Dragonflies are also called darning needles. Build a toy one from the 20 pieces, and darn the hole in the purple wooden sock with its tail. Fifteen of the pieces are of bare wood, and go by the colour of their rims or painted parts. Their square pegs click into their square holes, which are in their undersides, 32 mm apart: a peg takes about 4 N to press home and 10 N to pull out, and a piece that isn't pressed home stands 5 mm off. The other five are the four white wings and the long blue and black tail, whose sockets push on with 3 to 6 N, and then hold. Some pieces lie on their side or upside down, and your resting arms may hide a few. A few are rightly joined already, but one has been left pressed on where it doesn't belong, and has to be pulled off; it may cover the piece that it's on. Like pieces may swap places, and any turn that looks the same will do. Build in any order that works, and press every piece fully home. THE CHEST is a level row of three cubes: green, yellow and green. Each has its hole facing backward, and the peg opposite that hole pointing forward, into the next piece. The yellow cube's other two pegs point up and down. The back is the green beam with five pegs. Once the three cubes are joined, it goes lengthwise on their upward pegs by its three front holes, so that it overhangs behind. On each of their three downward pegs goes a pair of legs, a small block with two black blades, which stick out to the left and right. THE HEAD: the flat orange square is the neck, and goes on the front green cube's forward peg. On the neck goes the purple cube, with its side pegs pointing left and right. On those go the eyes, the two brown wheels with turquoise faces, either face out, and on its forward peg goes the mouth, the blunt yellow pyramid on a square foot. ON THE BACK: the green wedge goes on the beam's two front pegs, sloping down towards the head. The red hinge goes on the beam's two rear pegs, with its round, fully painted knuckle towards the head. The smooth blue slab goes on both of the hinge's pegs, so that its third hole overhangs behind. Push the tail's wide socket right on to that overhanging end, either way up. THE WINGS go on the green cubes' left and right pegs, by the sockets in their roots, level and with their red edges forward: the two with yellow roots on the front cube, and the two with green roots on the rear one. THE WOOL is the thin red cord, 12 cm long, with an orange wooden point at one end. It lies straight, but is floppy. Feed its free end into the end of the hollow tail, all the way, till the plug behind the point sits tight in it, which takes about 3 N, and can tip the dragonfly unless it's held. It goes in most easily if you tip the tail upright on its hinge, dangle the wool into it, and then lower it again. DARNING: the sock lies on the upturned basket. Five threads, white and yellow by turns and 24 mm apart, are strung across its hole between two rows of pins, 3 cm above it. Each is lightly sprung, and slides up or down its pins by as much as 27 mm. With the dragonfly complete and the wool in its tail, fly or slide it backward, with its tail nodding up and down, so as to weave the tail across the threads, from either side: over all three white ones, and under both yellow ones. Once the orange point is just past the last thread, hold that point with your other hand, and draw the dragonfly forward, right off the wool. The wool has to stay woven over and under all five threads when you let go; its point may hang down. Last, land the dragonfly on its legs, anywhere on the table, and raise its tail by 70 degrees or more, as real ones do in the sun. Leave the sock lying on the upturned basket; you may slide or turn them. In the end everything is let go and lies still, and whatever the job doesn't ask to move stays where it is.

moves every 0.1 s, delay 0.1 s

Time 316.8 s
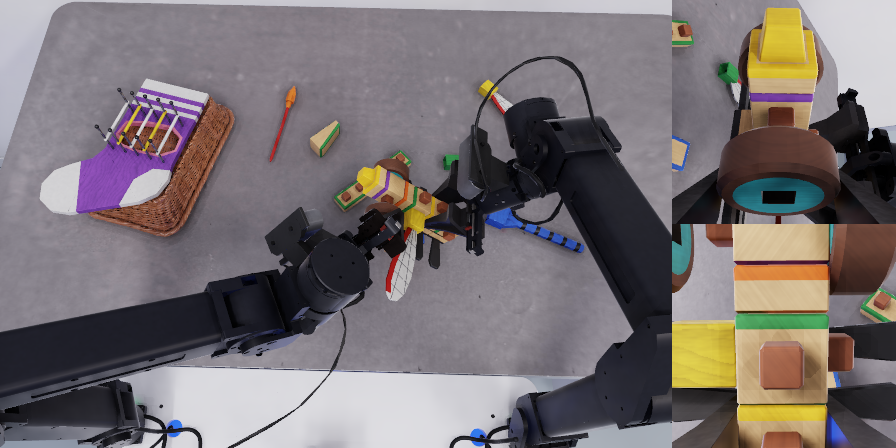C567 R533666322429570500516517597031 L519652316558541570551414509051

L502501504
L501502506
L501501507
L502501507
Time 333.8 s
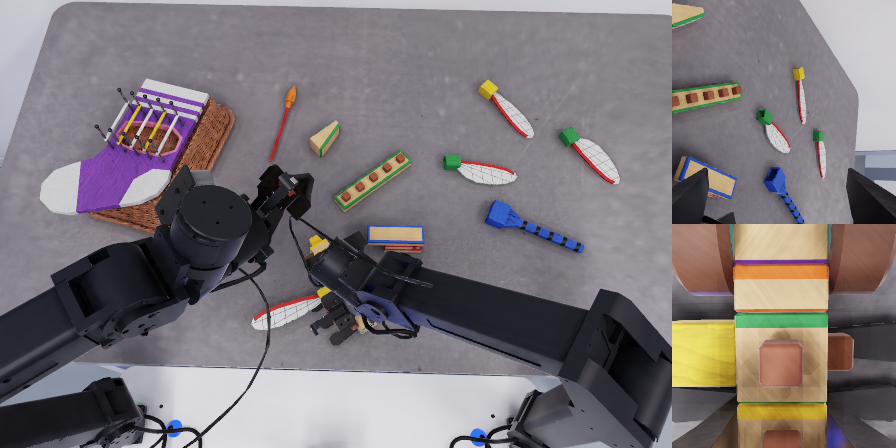C567 R507702300486596523583499555034 L489638320551550570555418519064

R501500501500500500511
hold
hold
hold
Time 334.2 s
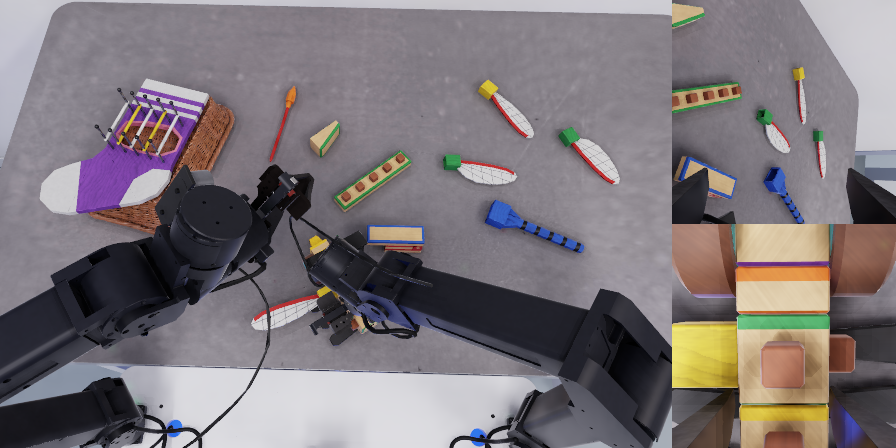C567 R507702300485596522584500555045 L489638320551550570555418519064

hold
R502494499
R503488497
R504480496
R504477495
R504479494
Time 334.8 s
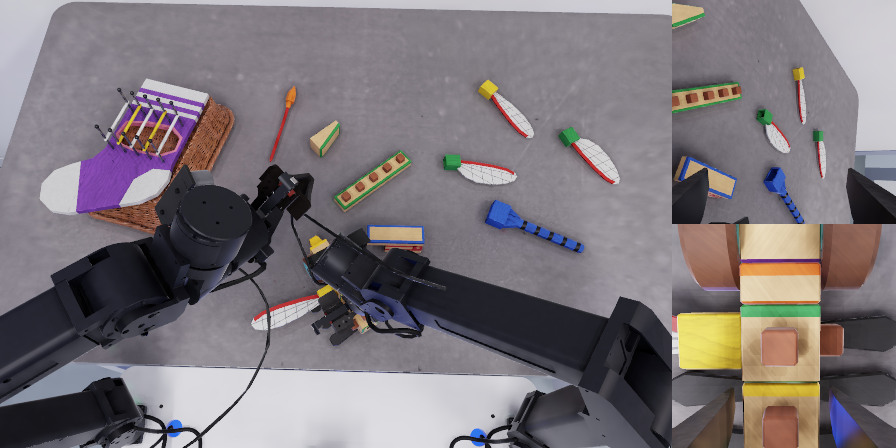C567 R507695299485596523583500555045 L489638320551550570555418519064

R504483494
R503489507502500501500
R500493519504500503500
R497493537507499508540
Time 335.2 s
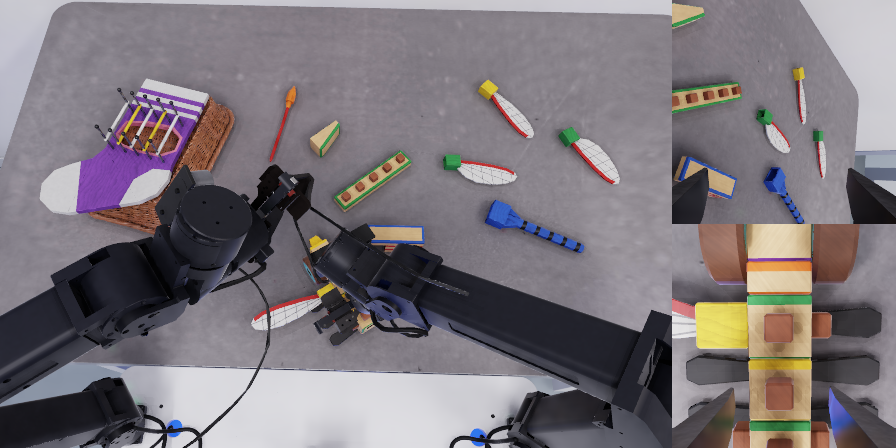C567 R509691301484596524584500555045 L489638320551550570555418519064

R493492548509498512540
R489493561512497515528
R485494568514496517508
R485495573517495516500
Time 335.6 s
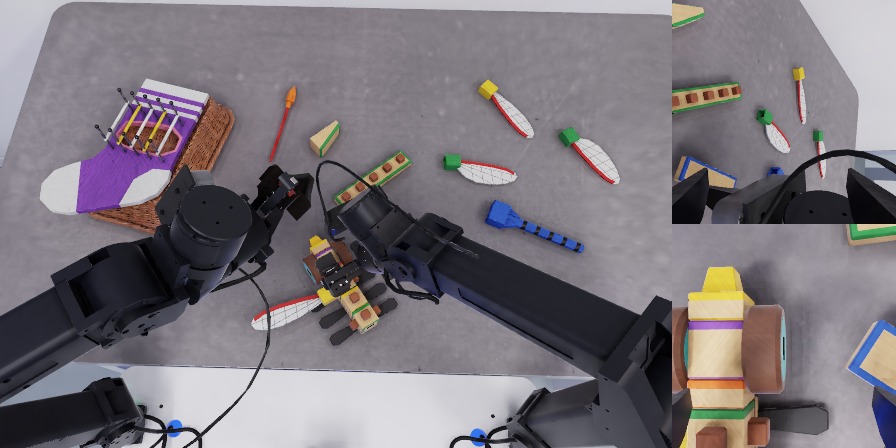C567 R507690322468588536583507555086 L489638320551550570555418519064

R486497574519495515500
R489502573521495513500
R491505573523495512500
R491505565522496510500
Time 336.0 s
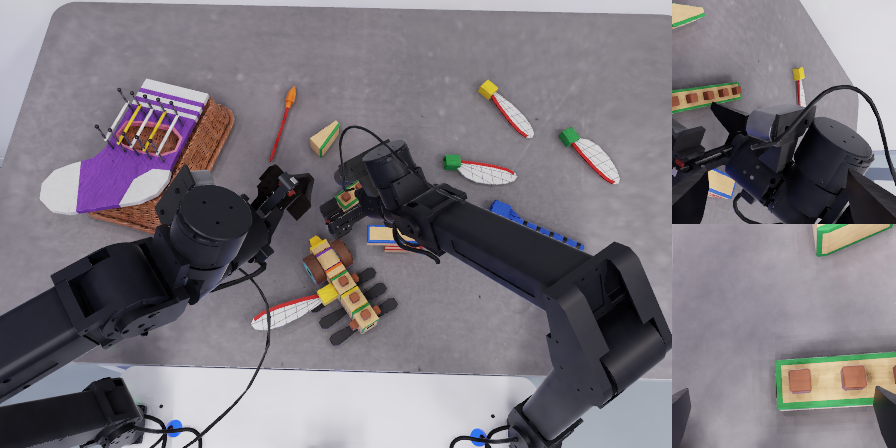C567 R506693350454571553580506560086 L489638320551550570555418519064

R491504557521497509500
R491503543517497507500
R493502534513497505500
R494500523509498504500
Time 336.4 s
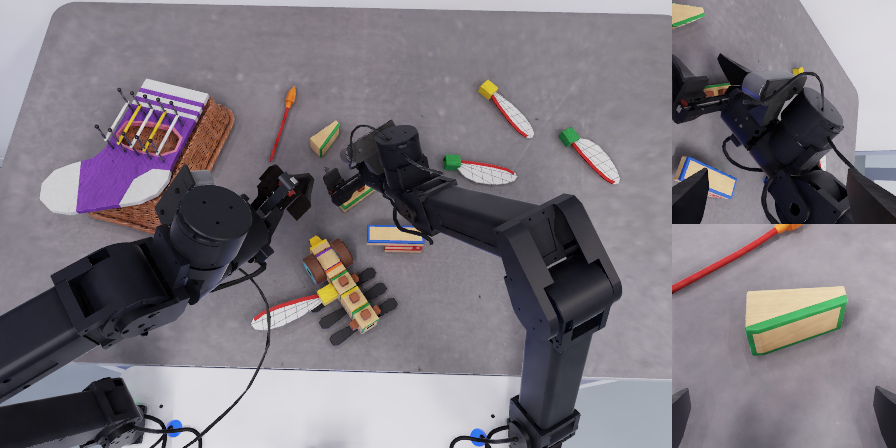C567 R504697368448554566578499563086 L489638320551550570555418519064

R495500516506498503500
R496499508503498502500
R498499503
R498499501
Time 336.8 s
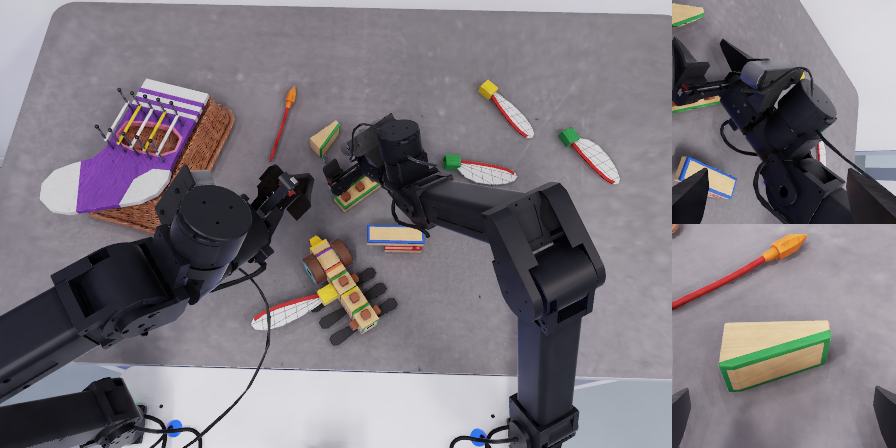C567 R504697371446551567577499563086 L489638320551550570555418519064

R498500501
hold
hold
hold
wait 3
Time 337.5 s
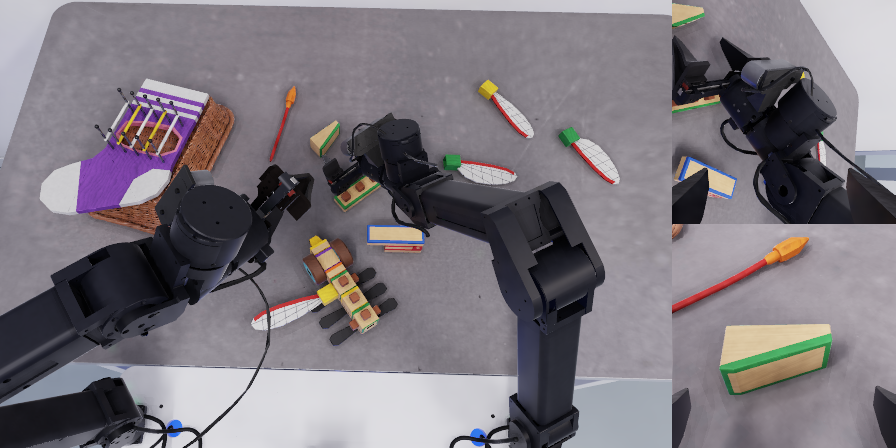C567 R503697371445550567577499564086 L489638320551550570555418519064

R497502502
R494504505
R490507508501500499500
R487508509
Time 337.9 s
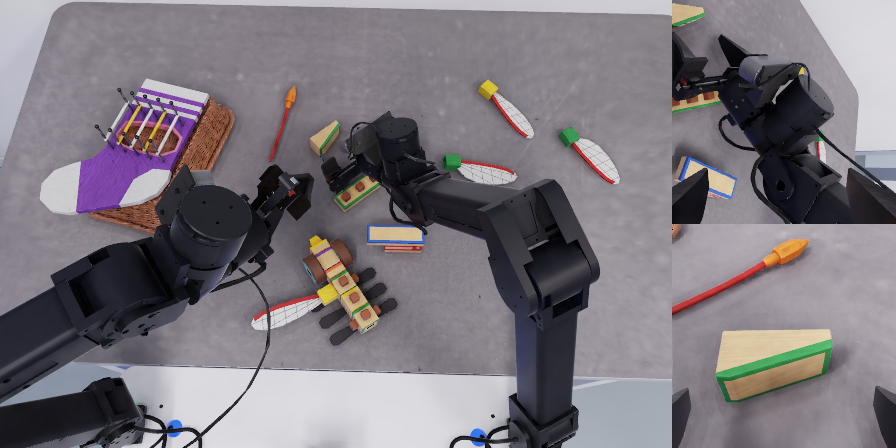C567 R501698373445550567577498564086 L489638320551550570555418519064

R489508508
R493507508
R492508510
R490511511
